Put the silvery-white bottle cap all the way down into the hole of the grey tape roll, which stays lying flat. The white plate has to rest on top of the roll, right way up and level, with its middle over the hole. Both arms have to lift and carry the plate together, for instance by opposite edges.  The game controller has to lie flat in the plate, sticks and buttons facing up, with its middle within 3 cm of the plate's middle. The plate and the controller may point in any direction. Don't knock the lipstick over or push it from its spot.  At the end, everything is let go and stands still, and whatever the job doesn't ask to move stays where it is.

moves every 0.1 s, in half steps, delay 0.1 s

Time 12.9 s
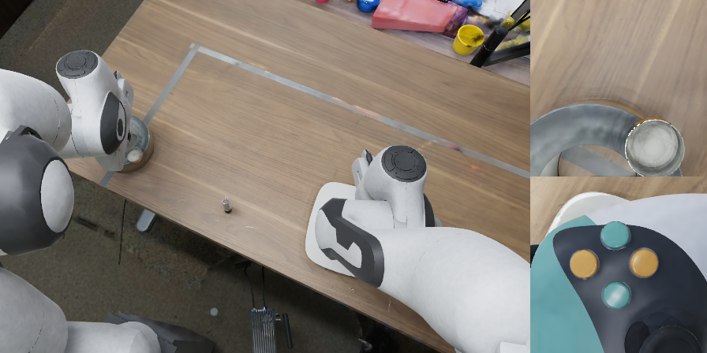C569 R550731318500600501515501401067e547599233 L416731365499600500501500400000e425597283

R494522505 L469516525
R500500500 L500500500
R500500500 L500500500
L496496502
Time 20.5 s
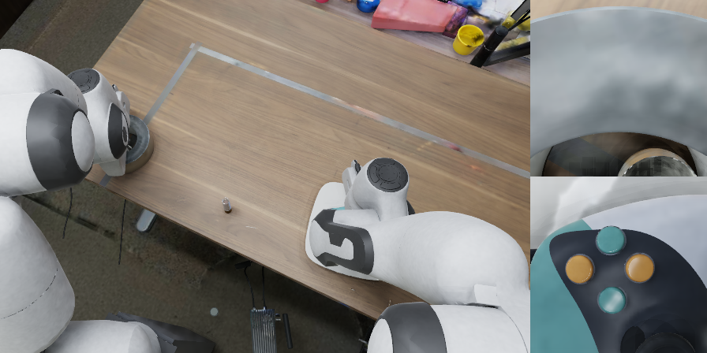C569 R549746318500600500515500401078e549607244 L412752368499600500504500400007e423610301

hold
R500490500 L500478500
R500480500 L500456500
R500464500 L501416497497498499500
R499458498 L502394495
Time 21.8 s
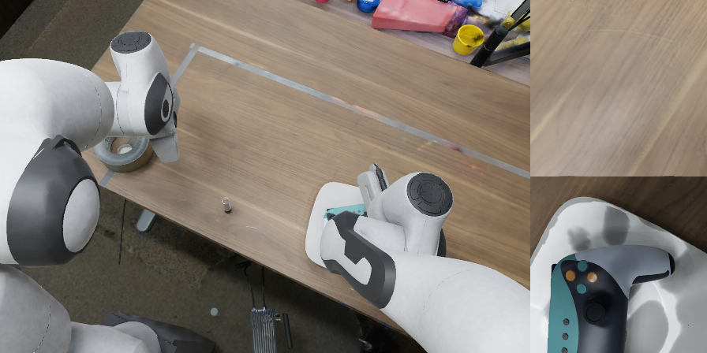C569 R555725308493599512525513404049e546594222 L450727362507599486518484403029e433597283

R530496439524486509486 L623500482482484495500
R529496441524486509491 L625498481482484495500
R530500439525486506500 L628498482482484495500
R532502433525484506494 L623500482483484497500
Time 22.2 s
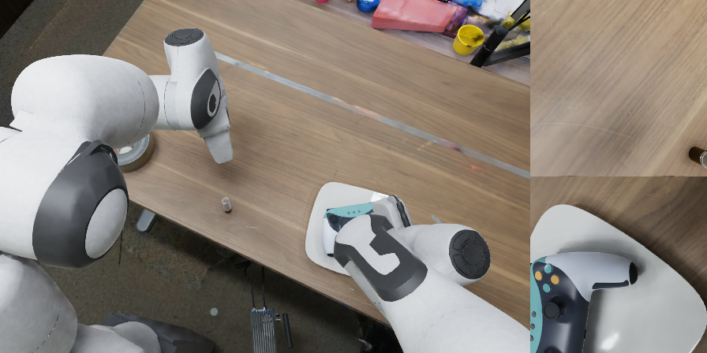C569 R561724295485595527533530411020e543591214 L480726357515595473529470409029e440601287

R531504436525486506508 L623500482482486499500
R530506440523488507500 L625500481482486499500
R527510448518490505500 L626498483484488498500
R521514458512492503500 L624500484486488498500
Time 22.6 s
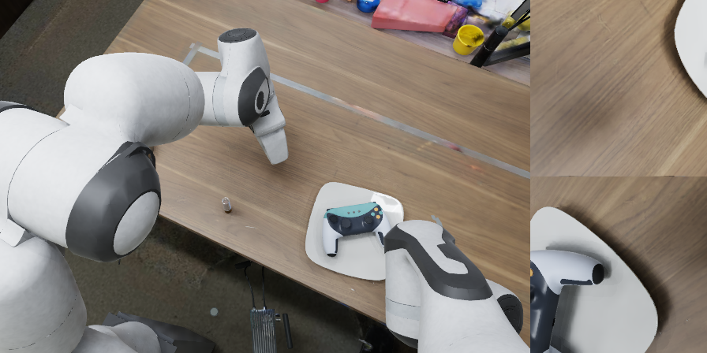C569 R567725284479590537539543418028e542590210 L503727353519592465536460416029e447605291

R510522478509494500500 L611506483488490499500
R508528488509496500500 L599510482489492500500
R503530501 L573518483491494500500
R500524509 L559520485494496501500
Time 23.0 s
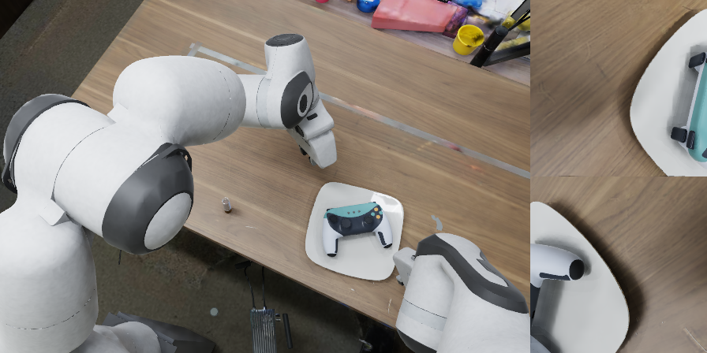C569 R568729279477588542542548423028e544590211 L526728349522588459541453422029e454611295

R496516511 L530522489
R497512508 L515522489
R500506504 L502512495
R501504502 L499504498
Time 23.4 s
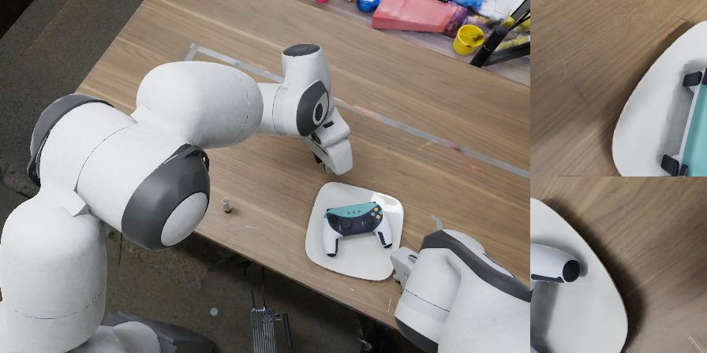C569 R568732281476587543542549423028e547592215 L532733346523587457542451423029e458615297

hold
hold
hold
hold
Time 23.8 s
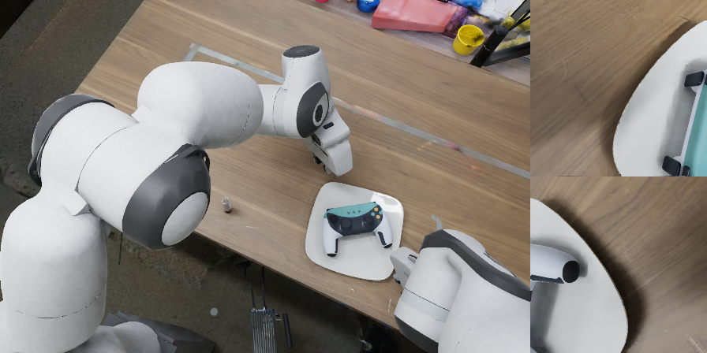C569 R568733281477587543542549423028e548592216 L532733346523587457542452423029e458615297

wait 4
R497514508 L503514492
R492530517 L507530486
R489546525 L513546481
R488548527 L517552479
R489542525 L515544480
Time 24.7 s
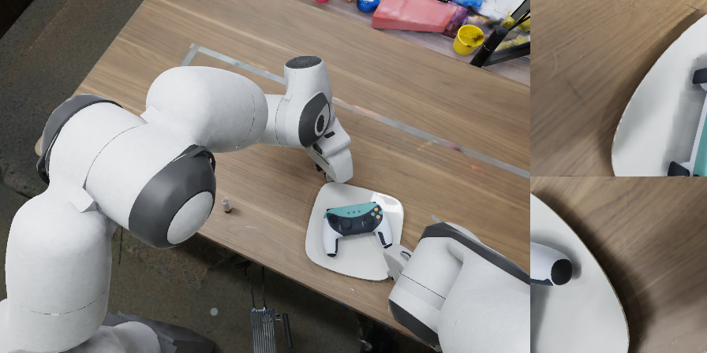C569 R566739284476587542542548423028e553595224 L534739343522588457543452423029e460617298

R489538520 L512538482
R494530516 L510530487
R496526515 L509528490
R498516510 L507522492
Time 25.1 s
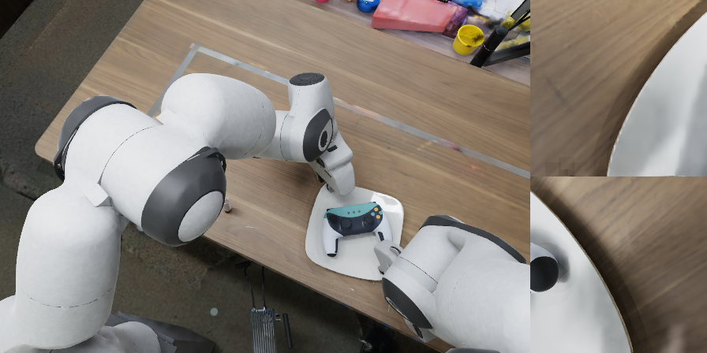C569 R564747288477587542542548423028e557601233 L535746339522588457543452423029e462621300

R497512508 L508516494
R499506503 L505508498
L503502501
hold
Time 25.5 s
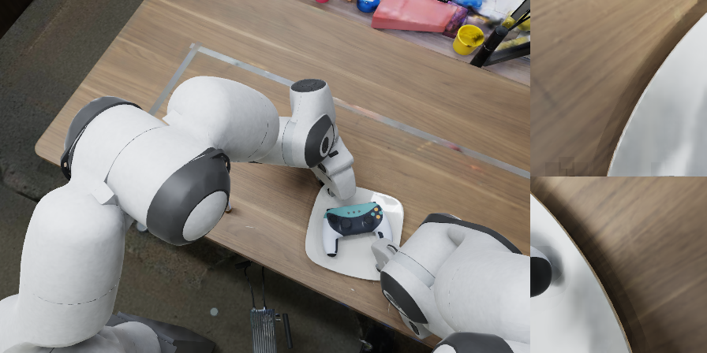C569 R564749289477588542542548423028e558603235 L536749338522588457543452423029e463622300

hold
R501498502500500500493 L503502501499502498493
R501498502500500500493 L503502501499502498493
R500498500500500500487 L501502502499500498487
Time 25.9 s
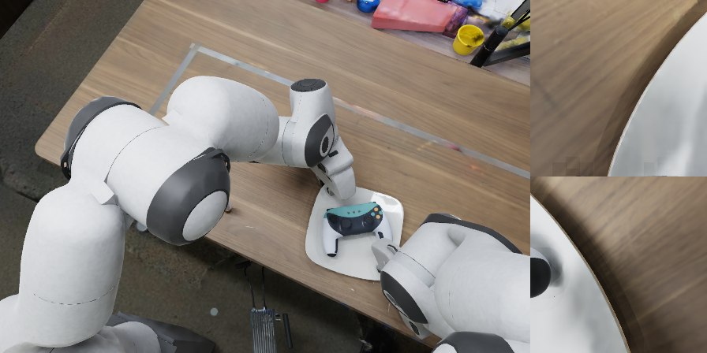C569 R564749289477587543542549423019e558603235 L536749338522587457542451423017e463622301

R499500498501500502489 L501500502500500500489
R499500498501500502490 L500500500502500499493
R499502498500500500494 L502500499500500500492
R500502500500500500494 L502500499500500500495
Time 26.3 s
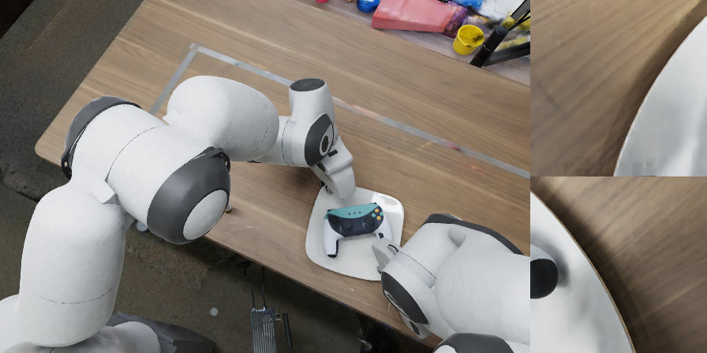C569 R564749289476587543541549423015e558602235 L536749338523587457542451423012e463622301

R500502500500500500494 L502500499500500500495
hold
hold
hold
